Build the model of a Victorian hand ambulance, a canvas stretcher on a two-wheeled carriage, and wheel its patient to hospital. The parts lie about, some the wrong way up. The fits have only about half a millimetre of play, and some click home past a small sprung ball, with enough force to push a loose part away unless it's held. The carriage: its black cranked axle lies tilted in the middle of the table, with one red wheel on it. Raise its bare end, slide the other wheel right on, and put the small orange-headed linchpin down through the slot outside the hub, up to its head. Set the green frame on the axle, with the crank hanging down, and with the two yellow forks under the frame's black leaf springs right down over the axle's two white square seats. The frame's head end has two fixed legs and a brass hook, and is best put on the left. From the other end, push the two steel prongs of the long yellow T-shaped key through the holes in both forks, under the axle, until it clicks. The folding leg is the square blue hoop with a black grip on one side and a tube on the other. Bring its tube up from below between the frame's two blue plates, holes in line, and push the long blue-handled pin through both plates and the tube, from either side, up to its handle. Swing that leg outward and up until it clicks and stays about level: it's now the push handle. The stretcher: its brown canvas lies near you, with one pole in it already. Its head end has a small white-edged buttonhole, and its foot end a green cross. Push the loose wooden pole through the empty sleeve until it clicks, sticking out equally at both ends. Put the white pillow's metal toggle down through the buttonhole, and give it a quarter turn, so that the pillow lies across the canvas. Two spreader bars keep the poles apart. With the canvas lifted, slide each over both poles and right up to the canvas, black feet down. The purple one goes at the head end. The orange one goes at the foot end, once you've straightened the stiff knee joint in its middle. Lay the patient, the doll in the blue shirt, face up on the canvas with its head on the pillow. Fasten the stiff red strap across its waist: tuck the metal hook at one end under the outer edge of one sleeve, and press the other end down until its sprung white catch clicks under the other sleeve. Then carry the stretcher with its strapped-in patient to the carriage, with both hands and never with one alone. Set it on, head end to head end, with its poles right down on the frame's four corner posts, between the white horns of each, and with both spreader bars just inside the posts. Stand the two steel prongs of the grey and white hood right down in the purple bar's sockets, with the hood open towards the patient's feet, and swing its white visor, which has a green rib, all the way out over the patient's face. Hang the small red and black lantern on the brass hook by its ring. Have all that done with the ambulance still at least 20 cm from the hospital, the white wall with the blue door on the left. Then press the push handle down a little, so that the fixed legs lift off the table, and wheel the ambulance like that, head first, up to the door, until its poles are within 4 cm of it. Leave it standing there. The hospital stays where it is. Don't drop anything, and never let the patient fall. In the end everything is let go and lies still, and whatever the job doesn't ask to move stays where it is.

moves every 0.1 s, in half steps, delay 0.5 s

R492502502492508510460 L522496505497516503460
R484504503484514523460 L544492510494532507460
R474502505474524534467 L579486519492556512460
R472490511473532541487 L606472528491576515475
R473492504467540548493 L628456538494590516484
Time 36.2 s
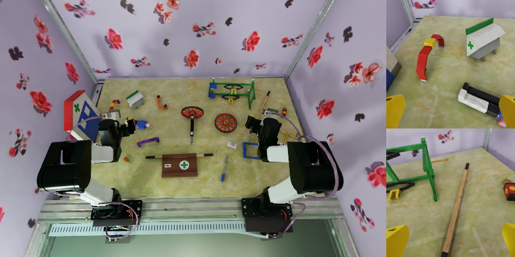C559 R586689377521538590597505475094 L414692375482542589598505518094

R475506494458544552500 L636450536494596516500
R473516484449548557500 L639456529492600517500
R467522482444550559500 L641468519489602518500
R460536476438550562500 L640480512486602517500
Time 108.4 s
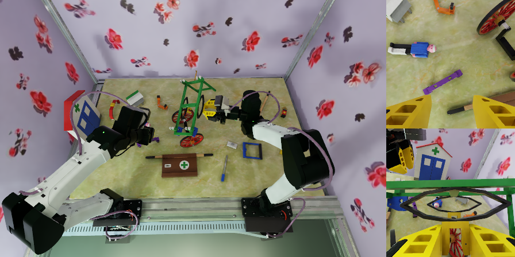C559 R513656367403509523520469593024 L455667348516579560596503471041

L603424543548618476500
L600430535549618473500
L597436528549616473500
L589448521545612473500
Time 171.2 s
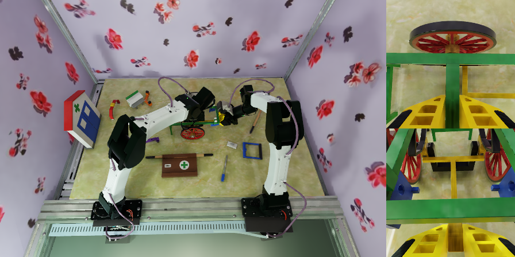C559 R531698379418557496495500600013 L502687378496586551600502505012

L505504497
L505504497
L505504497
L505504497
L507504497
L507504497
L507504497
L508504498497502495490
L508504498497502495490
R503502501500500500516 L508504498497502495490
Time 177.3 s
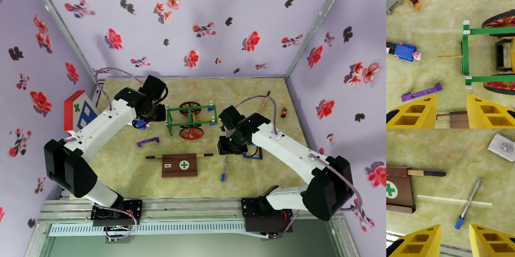C559 R538688324489599499599511495028 L458666360503592539600498498028

R509528509506506489500 L501492484502506499500
R510528508506504489500 L501492484
R510524508504504489500 L500492487
R508518507503502492500 L500494491
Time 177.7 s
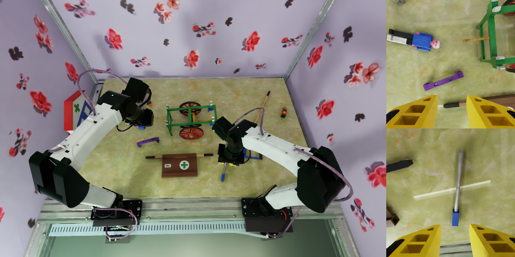C559 R539693321494600494598505479028 L454667357504593535600499491028

R503508505 L500498496
hold
hold
hold
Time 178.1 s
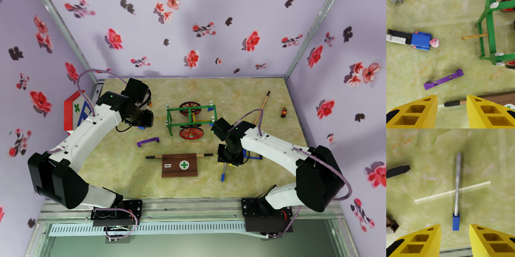C559 R539695322498600496597501477028 L454666356505593536599499490028

hold
R502522495498502501500
R502540495
R500548496498504501500
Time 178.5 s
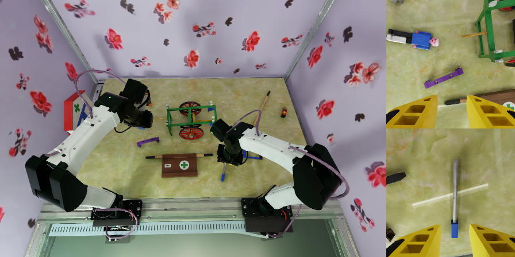C559 R540696323499600498597500477028 L454666355505593536599499489028

R495532503
R488522508504504505500
R488520508504502505500
R493524503
R495520503
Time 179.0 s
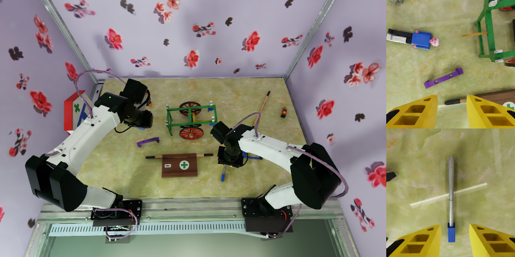C559 R541702321501600495597498476028 L454666355505593536599499489028

R495516503
R494516505
R495518503
R496518502
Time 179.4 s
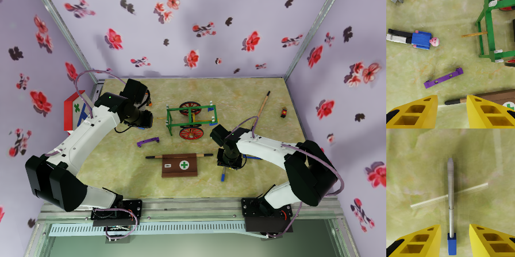C559 R541706321500600496597499475028 L454666355505593536599499489028

R495512503
R495506503
R495502503
hold
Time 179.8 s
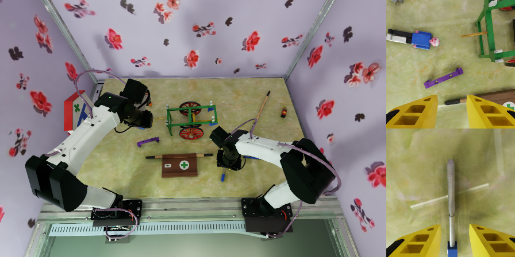C559 R540708321500600496597499475028 L454666355505593536599499489028

hold
hold
R500500500498502501471
R500500500498502501471
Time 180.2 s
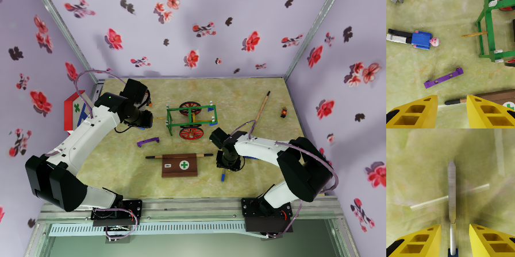C559 R540710322500600497597499475028 L454666355505593536599499489028

R500500500498502501489
hold
hold
hold
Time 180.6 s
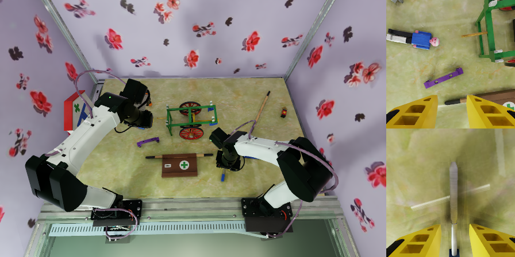C559 R540710322500600497597500475011 L454666355505593536599499489028

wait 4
R497474499 L534498487502512499512
R498450501 L566498472504526498512
R496430511491516509496 L612494453507544497507
R493418519484530514496 L638492445511552495500
R493414528474548521496 L653488445513558494500
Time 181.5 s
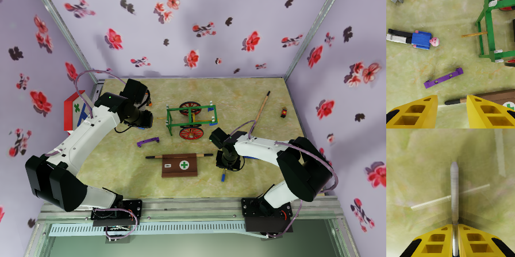C559 R540710322500600497597500475005 L454666355505593536599499489028

R492414526465558525496 L656488446515560493500
R490420520458564528496 L657490449515560493500
R489426514452566529496 L663490453515562493500
R486430509451564527496 L669488460516560492500
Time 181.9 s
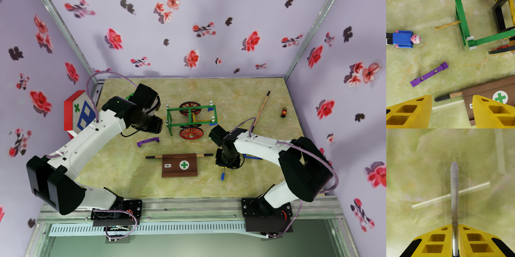C559 R539704324497600494595501469005 L469666347513593535595498469040

R484428508453562528496 L669484461516560491500
R484438503460550523496 L645484471515550489500
R487448495465540520496 L622486479511542491500
R489464490474524514495 L577490495507526492500
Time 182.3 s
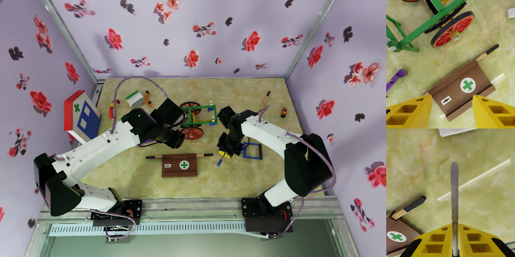C559 R538693333479597485579508440005 L492665334526591532579498439040

R493474485482514508496 L549492506506516495500
R494478487487506506496 L531494510505508496500
R497480488491504504496 L527494512505506496500
R498482492493502503496 L527494512504504494500
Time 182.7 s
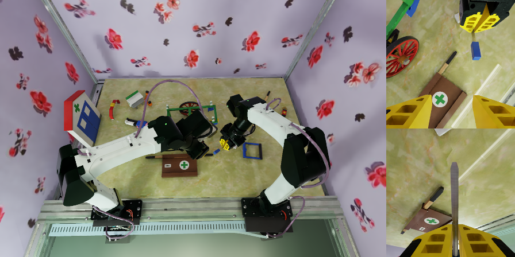C559 R536686337463590478559504419005 L513665326537589527559500419040

R498482492495502503495 L527494512504504494500
R499486494 L524496509502502495500
R500492496 L516498506
R501494497 L508500503
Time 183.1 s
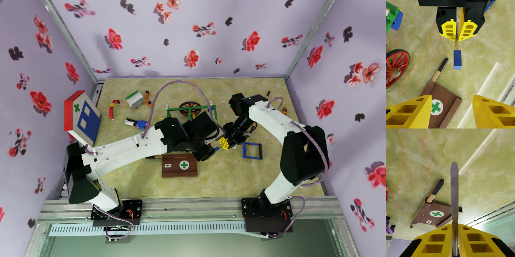C559 R535684336460588475555501416005 L517664326539588526555501416040

hold
hold
hold
hold
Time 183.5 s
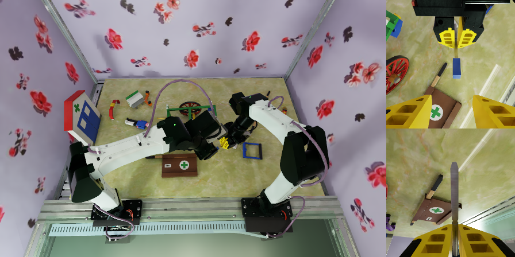C559 R535683335459587473554499416005 L519664327541587527554501416040

L512518501
L521532502
L521532502
L518536501
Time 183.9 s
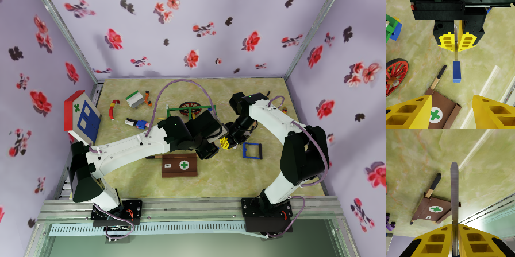C559 R535682335459587473554499416005 L520664327541587527554500416040

L512536503
L508534503
L504540500
L502540499
L500540500498498505500
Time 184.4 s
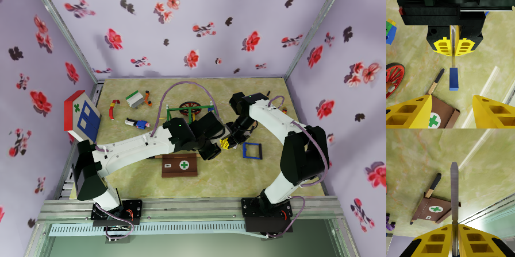C559 R535682335459587473554499416005 L523666328542587527553500415040

L498540501498498505500
L498540501496498506500
L496540502496498506500
L496538500496498506500
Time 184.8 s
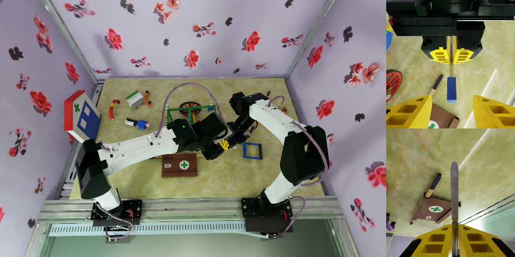C559 R535682335459587473554499416005 L526669329544586527553500415040

L493530499
L489526496
L488524497497496503500
L487526495495498504500
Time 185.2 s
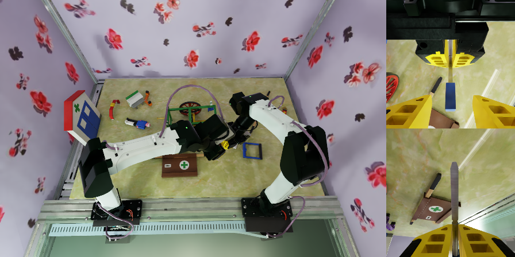C559 R535682335459587473554499416005 L528671329543586527553500415040

L487526495496498506500
L487522495496498506500
L488518497
L490512498
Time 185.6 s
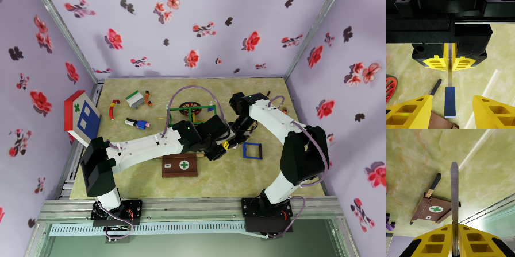C559 R535682335459587473554499416005 L528672330544586527553500415040

L495506498
L497502499
hold
hold
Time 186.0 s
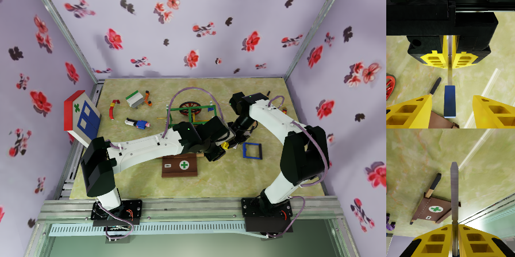C559 R535682335459587473554499416005 L527674329542587526553500415040

hold
L498502501500498500460
L498502501500498500460
L498502501500498500481
L497502499500500500490
L497500499500500500490
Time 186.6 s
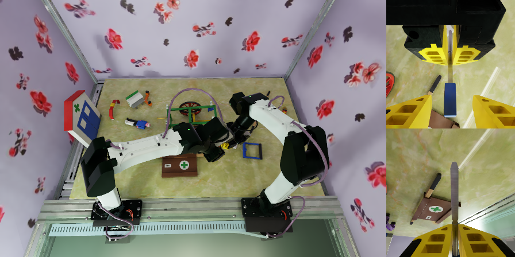C559 R535682335459587473554499416005 L527675329542587526553500415040

L497502499500500500490
hold
hold
hold
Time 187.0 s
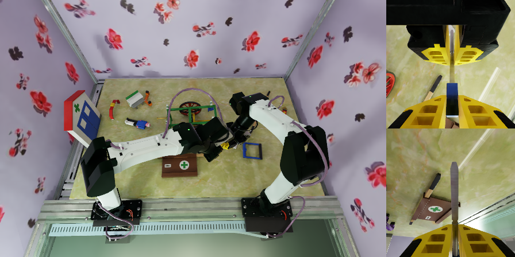C559 R535682335459587472554499416005 L527675329542587526553500415011

hold
L497498497
L497500497
L497500497
